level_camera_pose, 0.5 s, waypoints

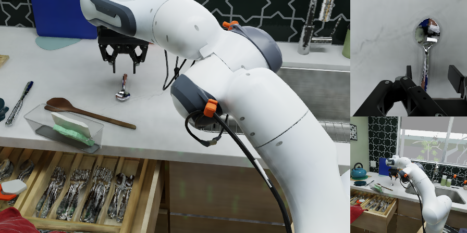R -152 680 1123, -5 100 6, -100 -5 -2, 56. Camera 1002, 0 61 80, 100 0 0
R462670531495600506400495498056

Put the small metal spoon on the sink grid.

R462671531496600506400496498056
